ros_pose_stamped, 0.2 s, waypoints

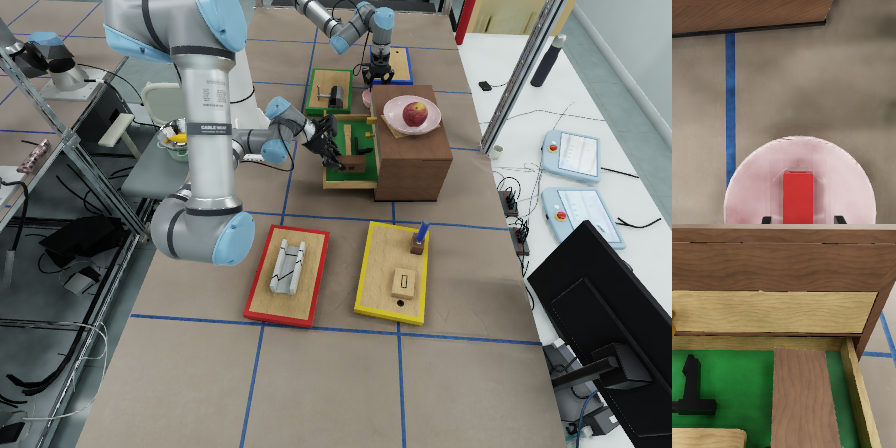R 402 -250 124, 66 5 -75, 8 -100 0, 43. L 532 252 88, 0 0 -100, -100 2 0, 46. Camera 415 -1131 1006, -2 57 -82, 100 5 1
right_pose: {position: {x: 0.4016, y: -0.2503, z: 0.1238}, orientation: {x: -0.935, y: -0.036, z: -0.353, w: 0.011}}
right_gripper: {position: 0.0430}
left_pose: {position: {x: 0.5322, y: 0.2520, z: 0.0880}, orientation: {x: 0.701, y: -0.713, z: 0.001, w: 0.002}}
left_gripper: {position: 0.0459}

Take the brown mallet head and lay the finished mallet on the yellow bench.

right_pose: {position: {x: 0.4036, y: -0.2513, z: 0.1389}, orientation: {x: -0.934, y: -0.034, z: -0.356, w: 0.012}}
right_gripper: {position: 0.0022}
left_pose: {position: {x: 0.5323, y: 0.2520, z: 0.0877}, orientation: {x: 0.701, y: -0.713, z: 0.001, w: 0.002}}
